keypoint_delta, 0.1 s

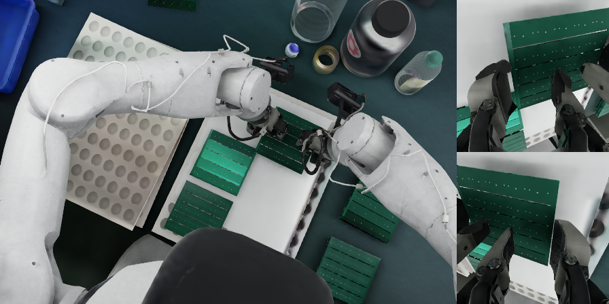R 170 1201 201, -32 93 16, 84 36 -41, 38. L 95 1202 235, 33 93 -15, 84 -36 -41, 39. Camera 1255, 0 99 15, 100 0 0

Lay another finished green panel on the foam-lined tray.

R469501522502501497494499502 L475500518498501501505499497
